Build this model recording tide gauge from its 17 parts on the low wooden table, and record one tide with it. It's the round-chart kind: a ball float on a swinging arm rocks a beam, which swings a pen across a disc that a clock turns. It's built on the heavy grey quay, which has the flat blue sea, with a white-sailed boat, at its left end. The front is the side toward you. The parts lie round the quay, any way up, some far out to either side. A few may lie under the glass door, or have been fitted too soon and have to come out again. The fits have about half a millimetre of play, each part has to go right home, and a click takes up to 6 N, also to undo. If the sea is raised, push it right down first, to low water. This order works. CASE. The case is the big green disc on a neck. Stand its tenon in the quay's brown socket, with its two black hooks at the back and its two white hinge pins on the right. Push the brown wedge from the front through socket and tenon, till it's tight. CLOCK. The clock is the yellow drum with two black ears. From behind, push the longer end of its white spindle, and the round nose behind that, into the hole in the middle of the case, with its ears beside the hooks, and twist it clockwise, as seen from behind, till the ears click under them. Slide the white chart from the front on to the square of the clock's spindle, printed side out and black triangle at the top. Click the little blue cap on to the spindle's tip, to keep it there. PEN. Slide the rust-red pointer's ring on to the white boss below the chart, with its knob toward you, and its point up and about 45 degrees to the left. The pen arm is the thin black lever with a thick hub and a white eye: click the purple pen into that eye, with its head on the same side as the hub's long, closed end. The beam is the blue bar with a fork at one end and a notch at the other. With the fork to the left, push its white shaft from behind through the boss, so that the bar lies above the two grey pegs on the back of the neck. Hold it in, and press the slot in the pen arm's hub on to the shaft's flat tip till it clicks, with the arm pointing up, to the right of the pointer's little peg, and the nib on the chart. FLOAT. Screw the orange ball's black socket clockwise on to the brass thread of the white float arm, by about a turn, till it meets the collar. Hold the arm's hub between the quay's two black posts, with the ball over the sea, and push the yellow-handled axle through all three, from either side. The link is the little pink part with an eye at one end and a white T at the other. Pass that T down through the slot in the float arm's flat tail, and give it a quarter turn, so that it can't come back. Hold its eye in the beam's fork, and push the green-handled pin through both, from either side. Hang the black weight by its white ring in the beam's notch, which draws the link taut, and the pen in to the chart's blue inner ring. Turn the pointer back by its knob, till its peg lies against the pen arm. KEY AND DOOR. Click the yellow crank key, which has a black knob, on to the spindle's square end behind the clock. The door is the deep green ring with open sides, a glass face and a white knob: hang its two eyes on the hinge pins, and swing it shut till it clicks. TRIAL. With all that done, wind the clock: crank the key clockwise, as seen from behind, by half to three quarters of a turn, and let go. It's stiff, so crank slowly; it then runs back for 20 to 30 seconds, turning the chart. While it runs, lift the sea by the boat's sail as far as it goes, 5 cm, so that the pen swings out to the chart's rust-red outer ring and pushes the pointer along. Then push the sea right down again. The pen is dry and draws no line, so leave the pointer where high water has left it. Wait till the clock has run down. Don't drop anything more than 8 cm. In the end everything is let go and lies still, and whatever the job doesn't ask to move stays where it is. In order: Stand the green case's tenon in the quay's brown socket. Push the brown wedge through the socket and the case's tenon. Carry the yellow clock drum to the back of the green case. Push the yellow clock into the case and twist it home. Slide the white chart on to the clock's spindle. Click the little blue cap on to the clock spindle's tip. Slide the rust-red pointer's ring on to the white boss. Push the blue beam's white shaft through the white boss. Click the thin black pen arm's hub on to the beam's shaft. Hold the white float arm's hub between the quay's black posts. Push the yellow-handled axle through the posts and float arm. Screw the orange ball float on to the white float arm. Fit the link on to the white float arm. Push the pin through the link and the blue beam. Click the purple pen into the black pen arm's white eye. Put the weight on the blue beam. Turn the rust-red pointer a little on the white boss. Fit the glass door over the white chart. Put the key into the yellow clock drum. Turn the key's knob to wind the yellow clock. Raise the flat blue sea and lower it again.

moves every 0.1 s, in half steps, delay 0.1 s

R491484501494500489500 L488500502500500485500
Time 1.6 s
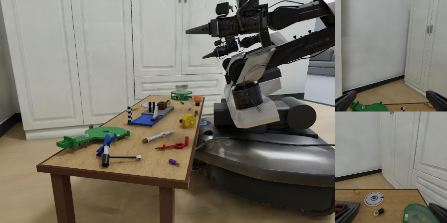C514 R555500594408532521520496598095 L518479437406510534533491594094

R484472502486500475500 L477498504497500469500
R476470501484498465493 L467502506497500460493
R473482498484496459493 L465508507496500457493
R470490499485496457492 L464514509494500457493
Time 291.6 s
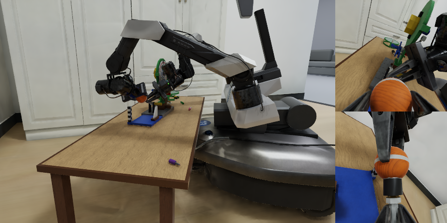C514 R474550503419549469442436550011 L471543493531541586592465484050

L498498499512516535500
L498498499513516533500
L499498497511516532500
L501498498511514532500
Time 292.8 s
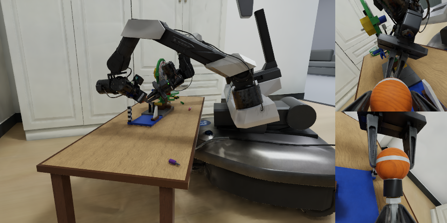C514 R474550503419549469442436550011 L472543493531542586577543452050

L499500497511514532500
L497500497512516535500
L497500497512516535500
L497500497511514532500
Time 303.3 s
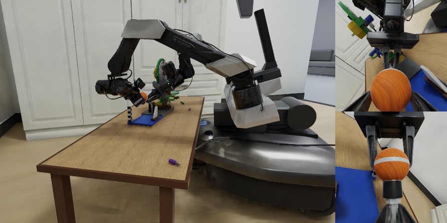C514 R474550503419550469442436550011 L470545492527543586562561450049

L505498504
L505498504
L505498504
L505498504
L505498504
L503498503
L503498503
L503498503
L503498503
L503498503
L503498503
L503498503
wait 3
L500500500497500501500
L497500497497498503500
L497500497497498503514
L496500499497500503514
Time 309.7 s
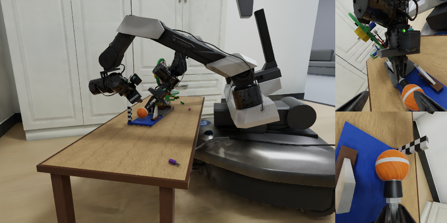C514 R474560502432573494427433512011 L467540483527543586561561450062

R504506501
R504504501
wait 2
R500502500500498500514 L522500487493494486489
R500502500500498500509 L545502473483490474489
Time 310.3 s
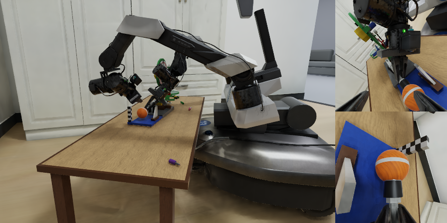C514 R474560502432573494426433512012 L468540483527543586563560450060

R500500500498500499506 L557500465480488468481
R498494499 L553492465481488471486
R519472501 L553492465482490469480
R540454503 L555494466482490469486
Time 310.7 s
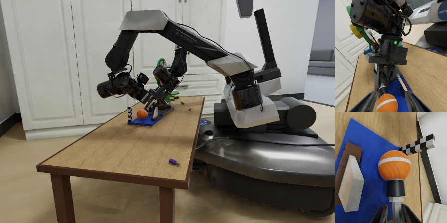C514 R475561503433574494426434511019 L479541477531547582577537449036

R534458501 L534496479488492480493
R546460499497498497500 L531496482490494483492
R558464506499500493500 L537496478487492480492
R557464508500500494500 L539498477487492480495
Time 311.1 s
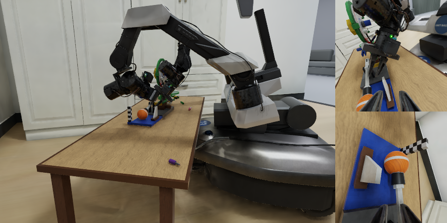C514 R484556505435576494424436511019 L486541472535549580585520451021

R556462511497500490500 L537496478488494480500
R560466522496500488500 L537498478487492480500
R561470526499498487500 L537498476487492478500
R558472532499500487500 L537496476487492478500
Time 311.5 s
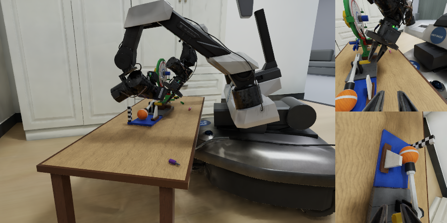C514 R496553509442581495419443511019 L494541468538550577589502454019

R559474536498502484500 L538498474487492478500
R558478538498502484500 L539498477487492478500
R552478542498502484505 L525498486493496486500
R552482547499504482505 L509498495
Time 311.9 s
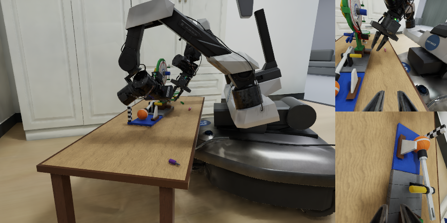C514 R508551517453588496412453512020 L501541464542550576590486459019

R549484550499504482500
R549486550499504482500
R549488554499508480500
R548488553499508480500
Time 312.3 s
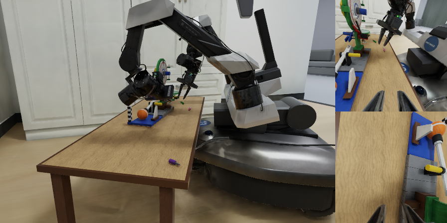C514 R519550526466594497407466514024 L501541463542550575590485460019

R545490555497508480500
R546492557497510480500
R542494558499510480500
R536496560500510478500
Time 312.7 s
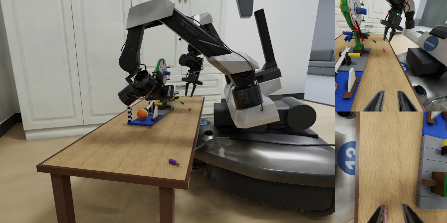C514 R530550536481598498403481518024 L501541463542551575590485460019

R528500559499510480500
R522502554500510483500
R514502540500508489500
R503506531499506491500
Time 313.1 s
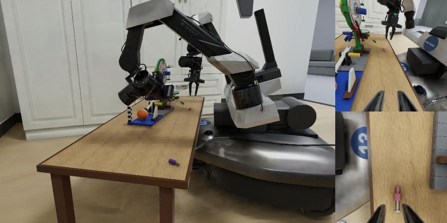C514 R536551545494600499403495523024 L501541463542551575590485460019

R496508526499506491500
R491510527501506492500
R491510522500506494500
R491510518500506496500
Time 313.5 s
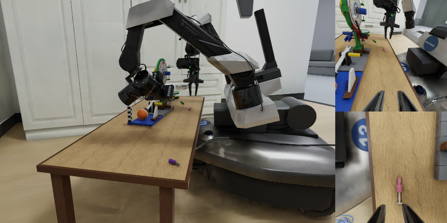C514 R536553550500600499403501525024 L501541463542551575590485460019

R493508517500504496500
R494508515500504496500
R492508514501504496500
R494506510
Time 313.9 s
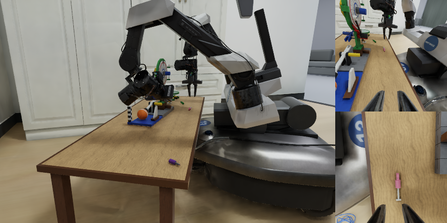C514 R536554553504600499404504528024 L501541463542551575590485460019

R496502505
hold
hold
hold
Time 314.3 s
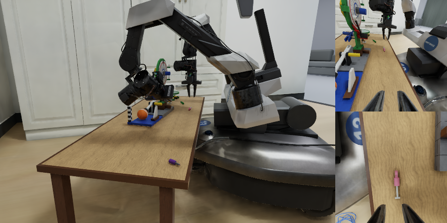C514 R535555555504600500404504528024 L501541463542551575590485460019

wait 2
R491528490499498502500
R487550484499498504500
R491560484501498503500
R501544492
R502536494501496498500
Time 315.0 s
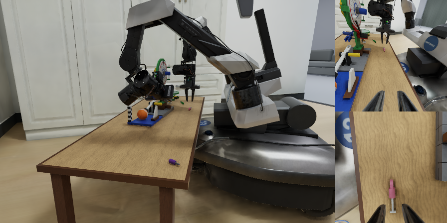C514 R532562552501600498404501528024 L501541463542551575590485460019

R500534496
R499532497501500503500
R503528499
R503524497
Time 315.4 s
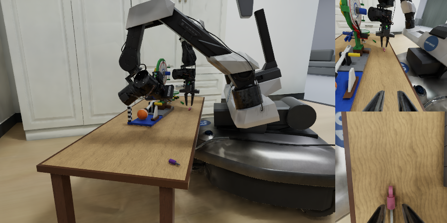C514 R531567550500600498404500526024 L501541463542551575590485460019

R503516499
R502514501
R500516500
R500518500
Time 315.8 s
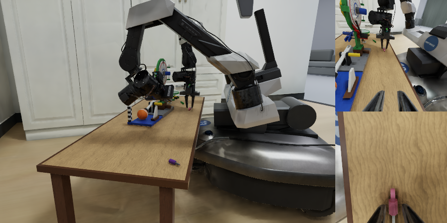C514 R532570550500600498404501526024 L501541463542551575590485460019

R502518501
R502512501500500500476
R502506501500500500476
R501502503500500500489
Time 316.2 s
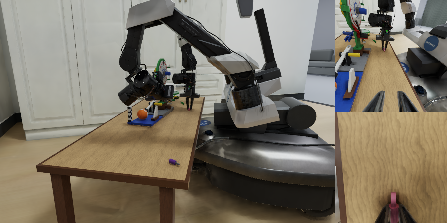C514 R532572550500600498403500526011 L501541463542551575590485460019

R501502503500500500489
R499502502500500500489
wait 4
R503480488 L511512522
R506458474497502501490 L522526543501500503500
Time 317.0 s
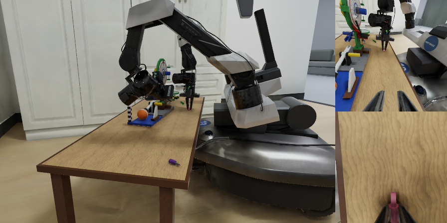C514 R532572550500600498404501526011 L501541464542551575590484460019

R506454447491502501490 L529528552
R494456422485502505490 L530524549
R497468428486500503490 L522518537
R498476428487500501490 L515510521
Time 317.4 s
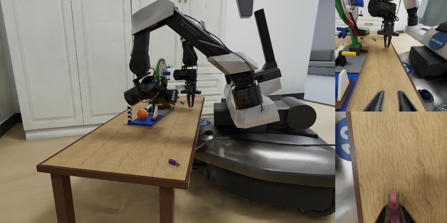C514 R533566542501600494405502530011 L506546471541551575591485461019

R494480422487502499490 L507502509
R493480415487502499490 L503500503
R493482415487502499490
R490482416485502500490
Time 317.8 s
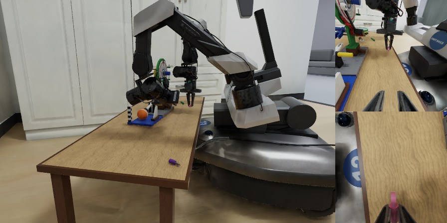C514 R531563529500599486406505534011 L507547473542551575590486460019

R488482418485502500490
R485482419487502499490
R483482418487502499490
R483482418487504499490
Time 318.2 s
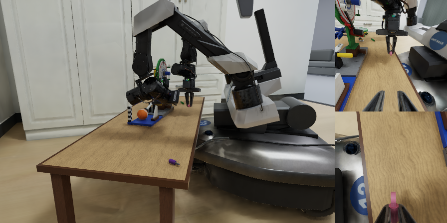C514 R527560515500597477407508536011 L507547473542551575590486459019

R482482422487504499490
R479482423487502499490
R479484429487502499490
R488490450492502499490
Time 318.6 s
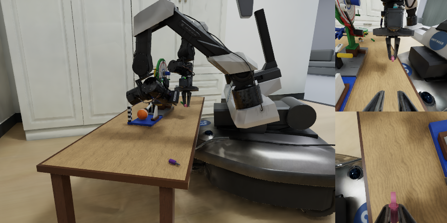C514 R522556501499595469409511539011 L507547473542551575590486459019

R490494461494500498490
R487492467494500498490
R483492467494502500490
R487492473
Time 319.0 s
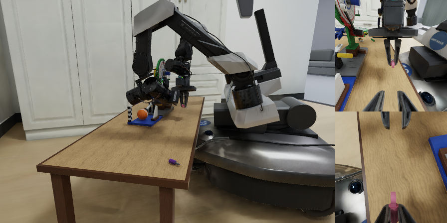C514 R519555494499594465409514540011 L507547473542551575590486459019

R492494477496500499490
R494494478
R496494483496502499490
R496492483
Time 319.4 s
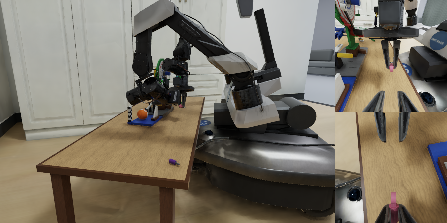C514 R516554490499593463410515540011 L507547473542551575590486459019

R496492483
R494492483497500501490
R499494487
R503494493
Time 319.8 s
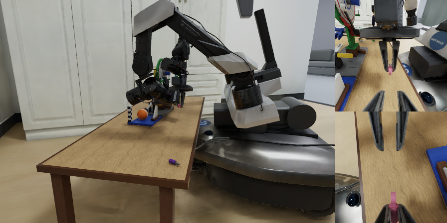C514 R515554488498592462410515541011 L507547473542551575590486459019

R505494493
R504492495
R504492495
R504494495
R503494497
R501496498
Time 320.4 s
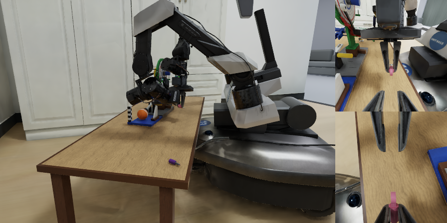C514 R515554488498592462410515541011 L507547473542551575590486459019

hold
hold
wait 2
L513506522
L521510539497500501500
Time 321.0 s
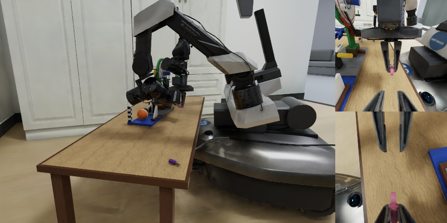C514 R515554487498592462410515541011 L507547474541551575591486460019

L528508543
L517502528499504504500
L513504522
L511506522
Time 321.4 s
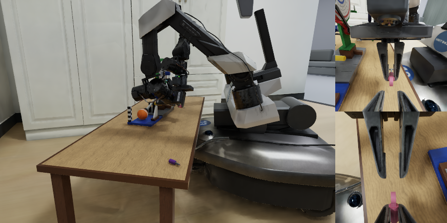C514 R515554487498592461410515541011 L511549480542552575590485460019

L513506520
L513506516
L510506513
L509508510
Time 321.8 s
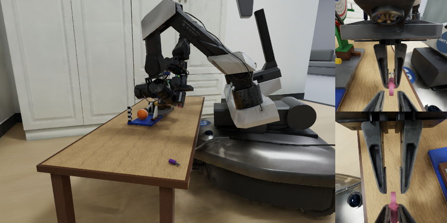C514 R515554487498592461410515541011 L512550484541552575590486460019

L507510509
L507510509
L508510507
L506506502498502499481
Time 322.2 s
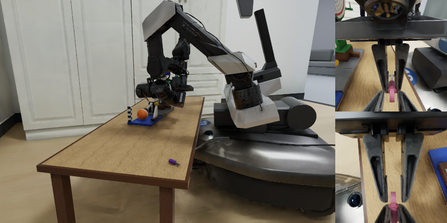C514 R515554487498592461410515541011 L513551486541552575590486460019

L504504500498502499481
L501504498498500499493
L501504498498500499494
L501504498497500501494
L501504498497500501494
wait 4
R500500500500500500514
R500498500500500500510
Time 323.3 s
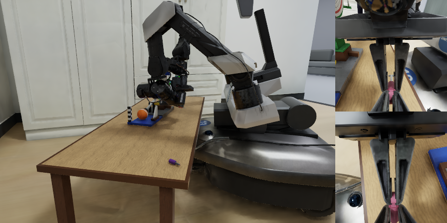C514 R515554487499592462410515541012 L514552486542553574590486459006

R500498500500500500507
L501494503
L501496503
hold
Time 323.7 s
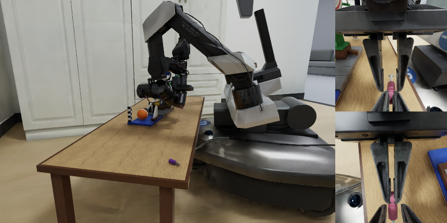C514 R515553487498592461410515541021 L514552486541554573590486459006

hold
hold
R500478511
R499454523
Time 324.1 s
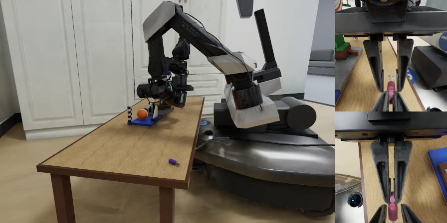C514 R515553488499592462410516541021 L514552486541553574590486460006

R493456517
R493474508
R497492503
hold
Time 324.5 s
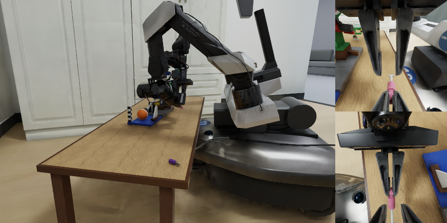C514 R515547490498592461410515541021 L514552486541553574590486460006

hold
R494504515503512510500
R487506527507526520500
R489504539507530525500
R490498537505528526500
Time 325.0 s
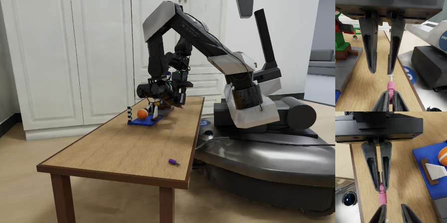C514 R513549494486593466414506551021 L514552486541553574590486460006

R490498537506528524500
R488500536507530525500
R490502535507530525500
R492504536506528522500
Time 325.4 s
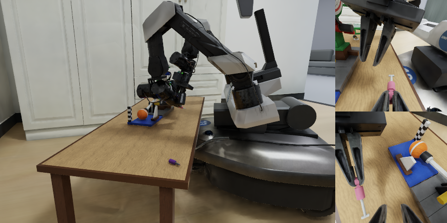C514 R509550501463590476428489569021 L514552486541553574590486460006

R492506536506528522500 L483488500493490491494
R491510538508528523500 L468476500483478483494
R492512536508528523500 L460474510479476483494
R494512536508528523500 L460474519480476486494
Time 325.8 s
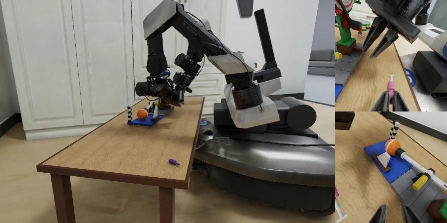C514 R506551509445583490448475581021 L511550487540555573592473470006

R494514536509528521500 L464478525481476484494
R494514536509528521500 L468478526481478484494
R492516536510528523500 L468480526481478484494
R494518536511530522500 L467480528481478484494
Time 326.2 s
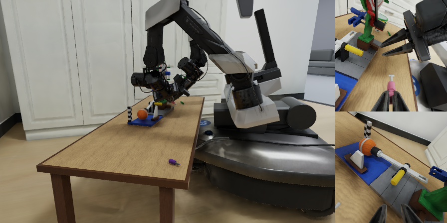C514 R503551517432572508471463588021 L505546491535561571590457492006

R495520539509530521500 L469482529481478484494
R493520540509528521500 L468482530481478484494
R492518542509530521500 L470484531479478483494
R492520542511530522500 L470486531479478483494
